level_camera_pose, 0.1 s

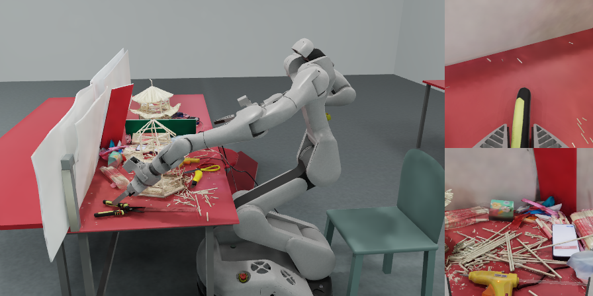R -29 637 2070, -93 36 -6, -8 -2 100, 119. L -429 791 1537, -71 67 22, 29 0 96, 19. Camera 822, 0 34 94, 100 0 0
R493659767407536494492498600119 L393698634429567522529500596019

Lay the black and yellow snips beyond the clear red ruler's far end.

L392698634429567521529500596044
